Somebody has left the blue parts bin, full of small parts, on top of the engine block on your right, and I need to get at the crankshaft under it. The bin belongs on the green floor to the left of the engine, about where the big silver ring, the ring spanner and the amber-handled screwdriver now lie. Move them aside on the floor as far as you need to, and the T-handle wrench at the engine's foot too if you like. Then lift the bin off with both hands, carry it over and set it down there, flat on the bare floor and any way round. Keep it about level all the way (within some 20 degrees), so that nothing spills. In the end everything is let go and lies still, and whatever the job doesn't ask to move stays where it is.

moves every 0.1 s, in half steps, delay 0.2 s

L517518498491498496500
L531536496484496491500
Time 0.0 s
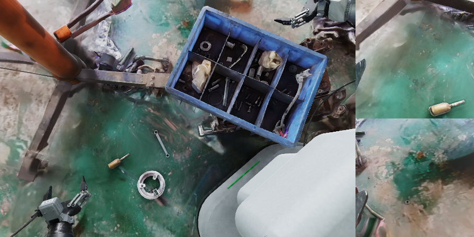C580 R591690382429558540551504586102e685643271 L416689239476559577595499531101e511663140

L558558496478498489493
L573576492474498488493
L590590493472500487489e440330380
L604612481465502486492e426342415
L614620478466502485490
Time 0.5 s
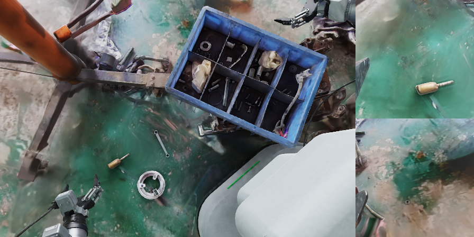C580 R591690382429558540551504586102e685643271 L427702238478573564593497536093e507651130

L606606485471502488493
L601600488476502492490
L601600488479504492493
L603600489482502491490e472506517
L596596492484504495493e480522520
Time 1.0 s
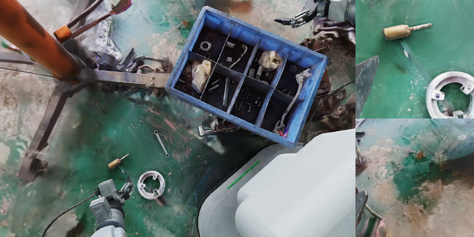C580 R591690382429558540551504586102e685643271 L452730234485588544593498536079e496633123

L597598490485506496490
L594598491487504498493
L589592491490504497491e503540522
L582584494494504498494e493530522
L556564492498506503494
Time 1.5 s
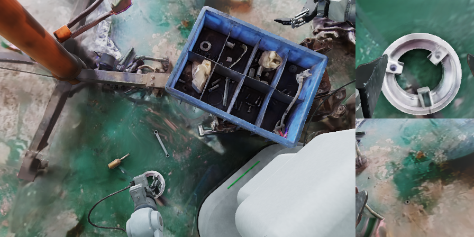C580 R591690382429558540551504586102e685643271 L475754232488593533594500534066e495640127

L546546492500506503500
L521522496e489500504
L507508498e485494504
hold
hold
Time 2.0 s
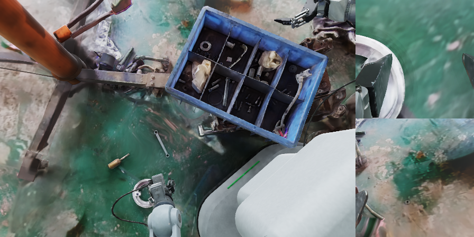C580 R591690382429558540551504586102e685643271 L484763230487593533595502530060e494644130

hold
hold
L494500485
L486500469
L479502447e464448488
